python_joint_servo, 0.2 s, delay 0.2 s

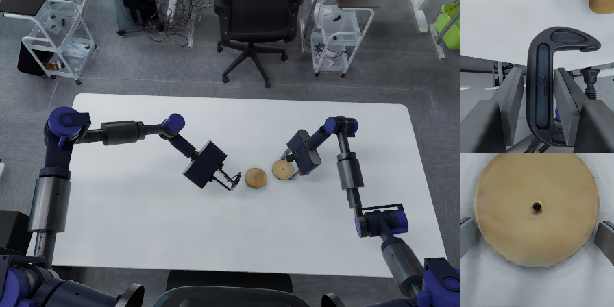R joints 138 -76 -92 -53 34 105 -96, 558 -221 19, -12 33 -94, 94 34 -1, 90. L joints -6 69 -147 72 -1 51 -68, 430 22 114, -43 -76 -49, 83 -54 11, 23. Camera 17 15 1236, 44 1 -90, 5 -100 1
right.servo_j([2.409, -1.333, -1.606, -0.932, 0.587, 1.828, -1.671])
right.gripper.move(0.090)
left.servo_j([-0.100, 1.208, -2.573, 1.254, -0.011, 0.886, -1.192])
left.gripper.move(0.023)

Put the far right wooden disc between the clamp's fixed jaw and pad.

right.gripper.move(0.048)
left.servo_j([-0.096, 1.207, -2.576, 1.256, -0.012, 0.890, -1.188])
left.gripper.move(0.000)
